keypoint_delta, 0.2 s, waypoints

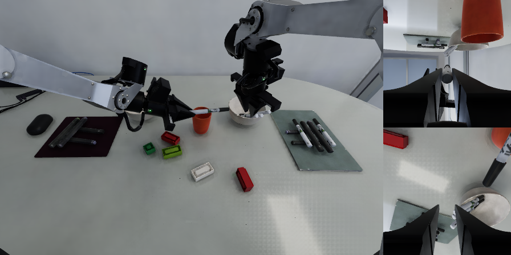R 175 303 365, 18 98 9, -44 0 90, 24. L -1 311 367, 88 42 22, -24 -1 97, 13. Camera 463, 0 71 70, 100 0 0

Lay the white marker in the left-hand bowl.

R533505499507500503494500506 L466490502493509500490509526
